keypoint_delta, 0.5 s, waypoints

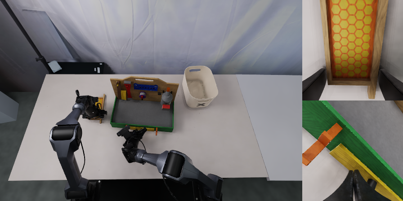R -69 953 310, 7 70 71, 75 -51 43, 0. L -325 971 405, 0 100 0, 100 0 2, 76. Camera 988, 2 88 48, 100 -2 0

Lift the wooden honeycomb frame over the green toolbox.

R499485477498501499498502499 L500500500495500500504500500
